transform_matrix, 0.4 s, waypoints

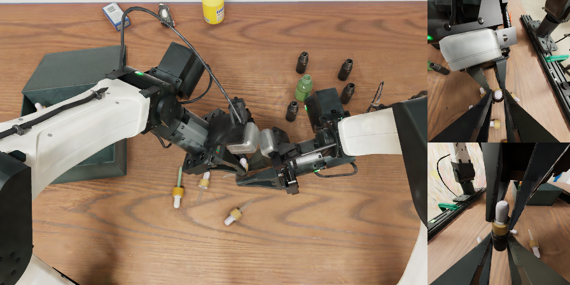R 247 -12 84, -22 95 -24, 97 22 -2, 22. L 250 -7 129, -17 -72 -67, -98 15 9, 19. Camera 6 -4 711, 44 7 -90, 5 -100 -5
right matrix: -0.031 0.975 -0.221 0.247 0.237 0.222 0.946 -0.012 0.971 -0.023 -0.238 0.084; gripper: 0.022
left matrix: -0.037 -0.985 -0.170 0.250 -0.675 0.150 -0.722 -0.007 0.737 0.088 -0.671 0.129; gripper: 0.019

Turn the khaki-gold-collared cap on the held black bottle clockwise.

right matrix: -0.040 0.975 -0.219 0.249 0.244 0.222 0.944 -0.013 0.969 -0.016 -0.247 0.083; gripper: 0.010
left matrix: -0.404 -0.792 -0.457 0.251 -0.526 0.610 -0.593 -0.009 0.749 0.000 -0.663 0.126; gripper: 0.004
